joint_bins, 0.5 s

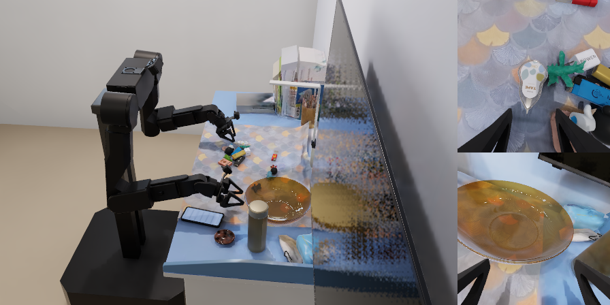R joints 3 11 4 -106 4 3 32, 449 -230 101, 94 1 -33, 10 -96 27, 99. L joints -6 -14 6 110 16 -1 -67, 373 289 45, 61 -1 -79, -1 -100 0, 49. Camera 534 -1550 1217, -8 82 -56, 100 10 0

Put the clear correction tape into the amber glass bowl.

128 128 128 128 128 128 128 252 128 128 128 128 128 128 128 125
